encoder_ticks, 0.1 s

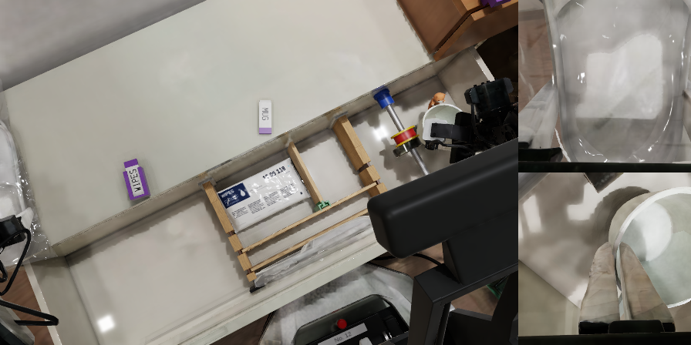R joints -7 132 -41 -47 12 -65, 304 -350 -123, 22 10 -97, 84 -52 14, 6. L joints 30 122 -82 -16 -28 14, 482 527 15, 50 -2 -86, -6 -100 -1, 87. Camera 251 119 762, 17 -7 -98, -40 -92 0
1967,3552,1582,1511,2184,1304,6,2389,3440,1119,1863,1733,2212,87

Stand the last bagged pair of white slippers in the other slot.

1960,3466,1638,1509,2190,1307,0,2389,3441,1119,1863,1731,2212,46
